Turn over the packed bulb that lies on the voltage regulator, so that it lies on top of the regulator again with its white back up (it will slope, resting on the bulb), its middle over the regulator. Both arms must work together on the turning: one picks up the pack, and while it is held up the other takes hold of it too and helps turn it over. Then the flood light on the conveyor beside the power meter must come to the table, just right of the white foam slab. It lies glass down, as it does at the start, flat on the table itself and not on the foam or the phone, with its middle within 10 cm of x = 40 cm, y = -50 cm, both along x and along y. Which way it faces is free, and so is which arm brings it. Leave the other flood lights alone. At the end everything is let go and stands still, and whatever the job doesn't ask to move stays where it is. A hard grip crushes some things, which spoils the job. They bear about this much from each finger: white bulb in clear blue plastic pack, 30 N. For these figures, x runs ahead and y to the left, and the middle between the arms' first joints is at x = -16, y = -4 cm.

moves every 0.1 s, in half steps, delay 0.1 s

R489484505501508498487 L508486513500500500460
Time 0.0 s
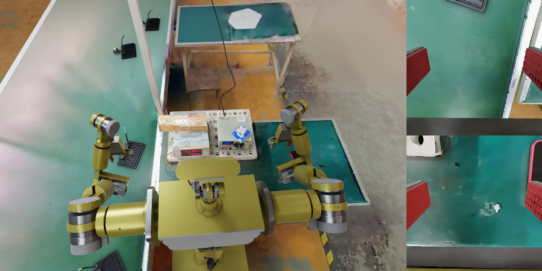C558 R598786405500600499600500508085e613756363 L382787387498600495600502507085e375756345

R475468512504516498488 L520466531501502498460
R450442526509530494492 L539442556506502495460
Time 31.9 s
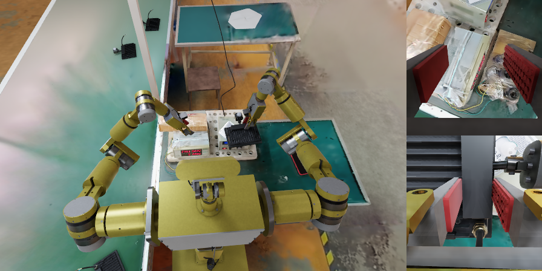C558 R554763429481598497487501599030e609721385 L476744411542589520542501409055e393720371

R613506533500536500490
R615508535498536499490
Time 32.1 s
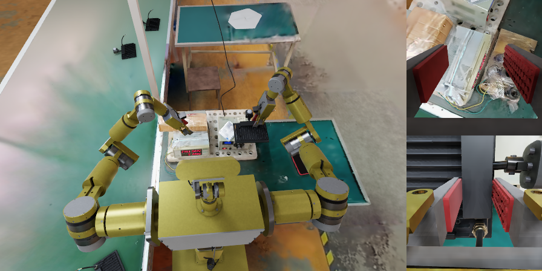C558 R566763432481598500501501600030e615723383 L476744411542589520542501409055e392720371

R620510535501538498490
R620510535501538498490
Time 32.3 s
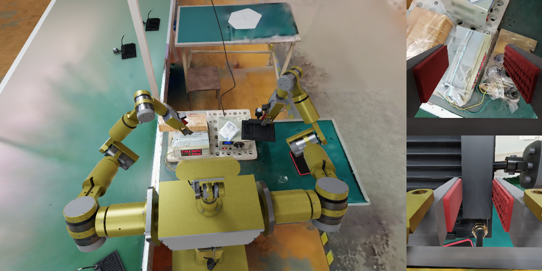C558 R579764436482598502514501599030e622724382 L476744411542589520542501409055e392720371

R616514537500536500490e533508484
R614518539500536500490e528506485
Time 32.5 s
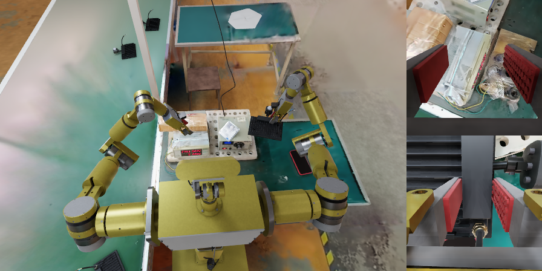C558 R595765441483598506532500595030e628724379 L476744411542589520542501409055e392720371

R608532537499536502490
R607540536499536502490
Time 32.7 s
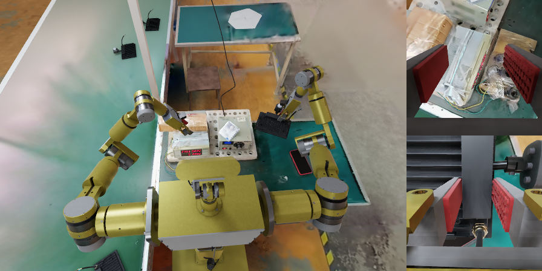C558 R603768444483598507541500591030e630725378 L476744411542589520542501409055e392720371

R590562529502534501490
R573584522502530501490
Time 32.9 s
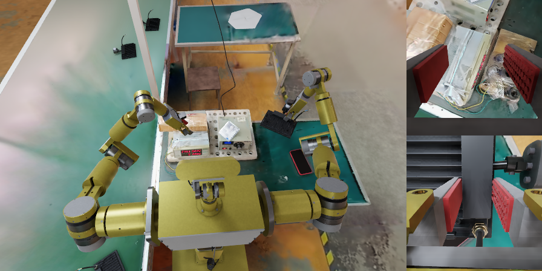C558 R617774450484598512556499583030e635727375 L476744411542589520542501409055e392720371

R541604512499520502490e494554477
R516618502497510500490e480562476
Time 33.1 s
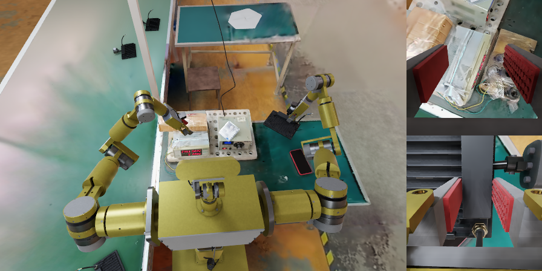C558 R622783451485598512562500579030e636730372 L476744411542589520542501409055e392720371

R500620497
R496620495
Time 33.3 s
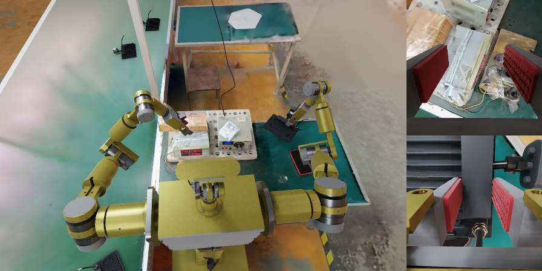C558 R622798451484598513564500577030e634738369 L476744411542589520542501409055e392720371

R497604493
R499590494
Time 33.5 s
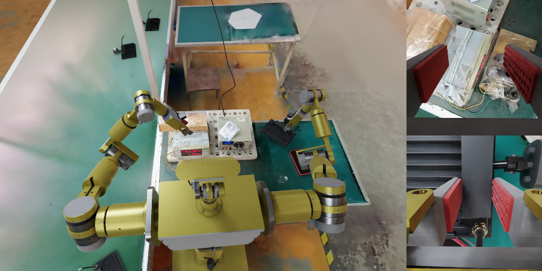C558 R622810451484598512564501577030e633742367 L476744411542589520542501409055e392720371

R498564496
R501548496e483520493
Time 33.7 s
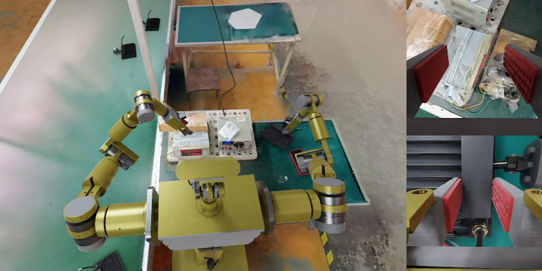C558 R622817451484598512564501576030e632745366 L476744411542589520542501409055e392720371

R501532498e483516496
R498522499
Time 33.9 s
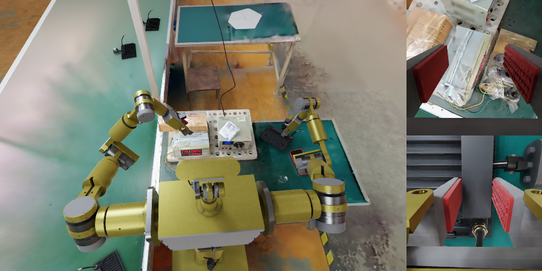C558 R622821450485598512564501577030e631746365 L476744411542589520542501409055e392720371

R498512499
R498508499
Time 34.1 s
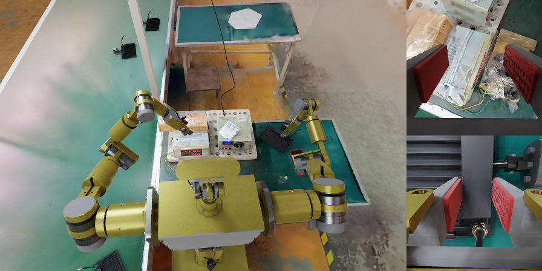C558 R622823450485598512564501577030e630747365 L476744411542589520542501409055e392720371

R500504500
hold
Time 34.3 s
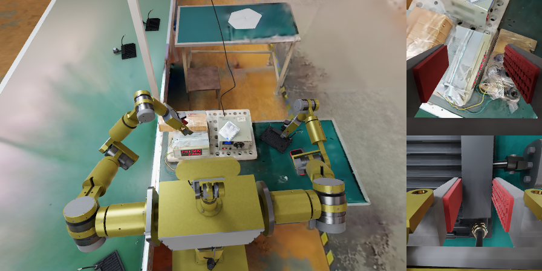C558 R622823450485598512564501577030e630747365 L476744411542589520542501409055e392720371

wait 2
R500500500500500500529
R500500500500500500529
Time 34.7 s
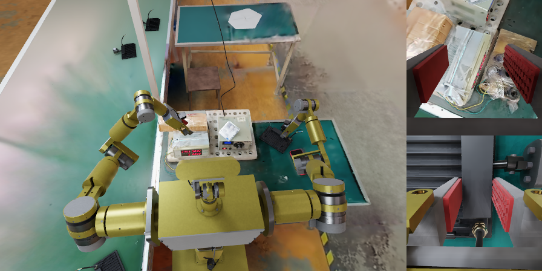C558 R622823450485598512564501577030e630747365 L476744411542589520542501409055e392720371

R500500500500500500527
R500500500500500500510
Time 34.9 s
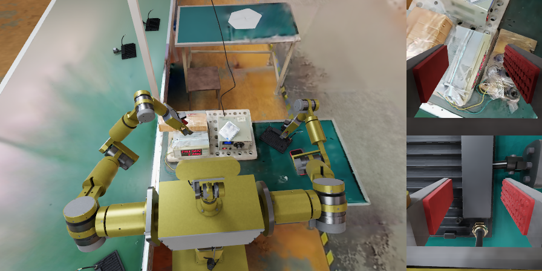C558 R622823450485598512564501577053e630747365 L476744411542589520542501409055e392720371

hold
hold
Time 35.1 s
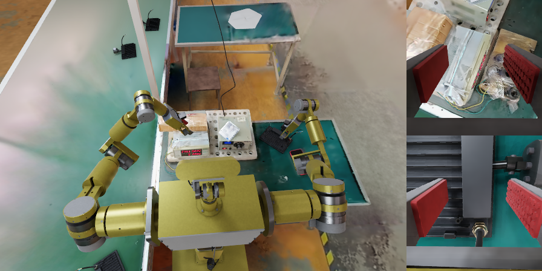C558 R622823450485598512564501577058e630747365 L476744411542589520542501409055e392720371

hold
R501490498
R504480498
R505460496
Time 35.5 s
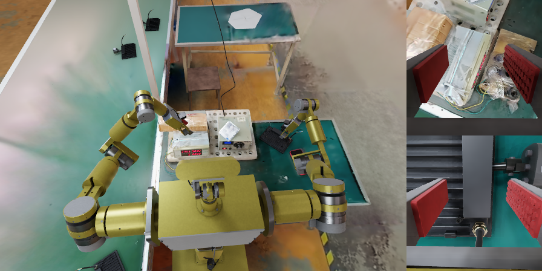C558 R622822450485598512564501577058e630747365 L476744411542589520542501409055e392720371

R509442494
R507422497
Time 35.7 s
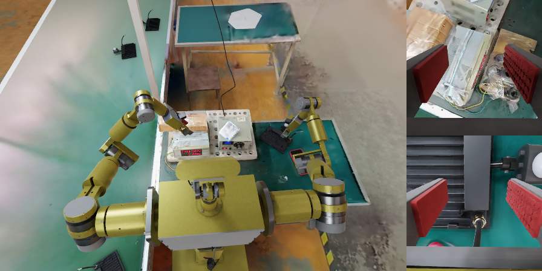C558 R623817450485598512564501577058e631746365 L476744411542589520542501409055e392720371

R504410498
R503400502
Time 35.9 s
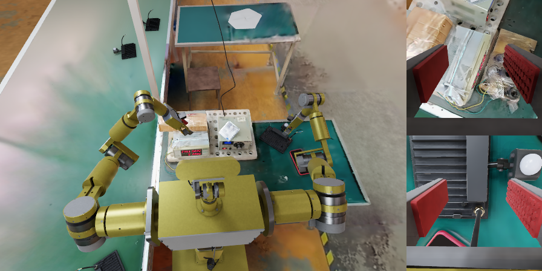C558 R623808449485598512564501577058e632743367 L476744411542589520542501409055e392720371

R502400504e488466528
R499426504e485476521
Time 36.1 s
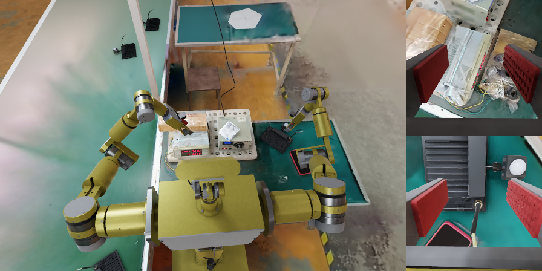C558 R624797449485598512564501577058e632740369 L476744411542589520542501409055e392720371

R498454503
R499478502
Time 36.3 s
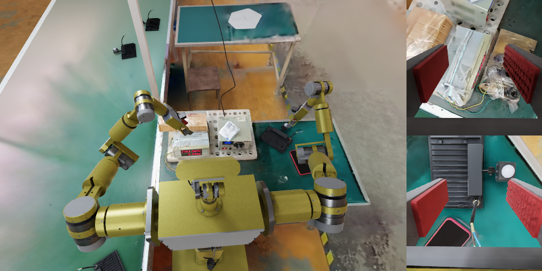C558 R624790450485598512564500577058e631737371 L476744411542589520542501409055e392720371

R500494503
hold
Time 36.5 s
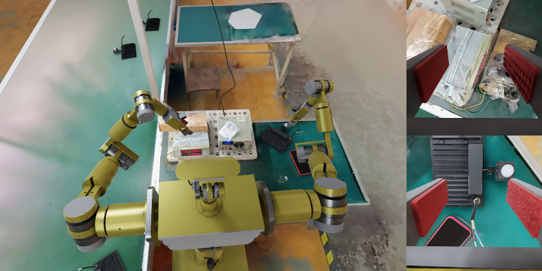C558 R624788450485598512564500577058e631736372 L476744411542589520542501409055e392720371

hold
hold
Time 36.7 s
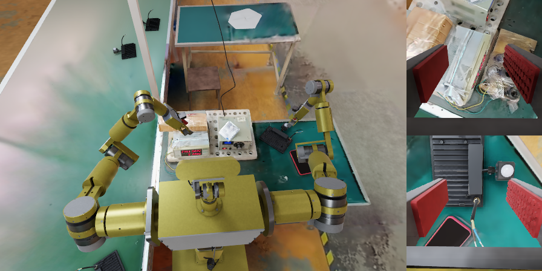C558 R624788450485598512564500577058e631736372 L476744411542589520542501409055e392720371

hold
hold
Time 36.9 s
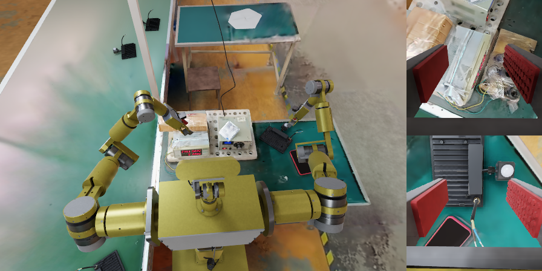C558 R624788450485598512564500577058e631736372 L476744411542589520542501409055e392720371

hold
hold
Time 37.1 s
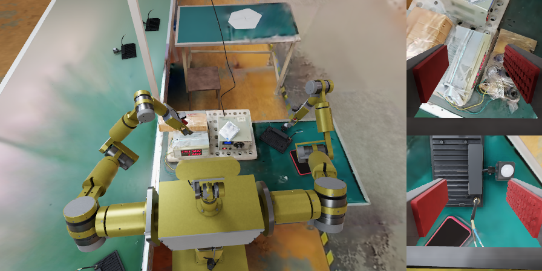C558 R624788450485598512564500577058e631736372 L476744411542589520542501409055e392720371

hold
hold
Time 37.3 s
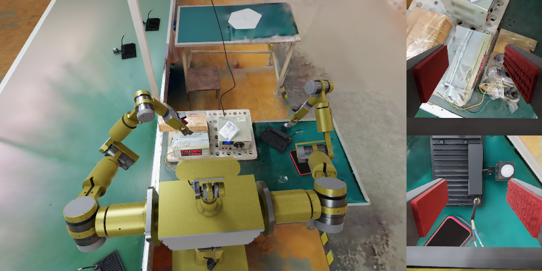C558 R624788450485598512564500577058e631736372 L476744411542589520542501409055e392720371

hold
hold
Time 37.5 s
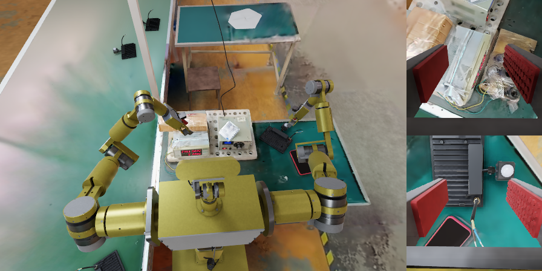C558 R624788450485598512564500577058e631736372 L476744411542589520542501409055e392720371

hold
hold
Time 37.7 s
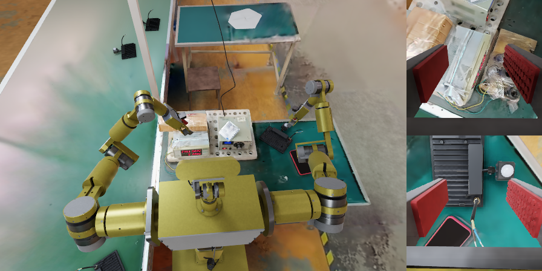C558 R624788450485598512564500577058e631736372 L476744411542589520542501409055e392720371

done
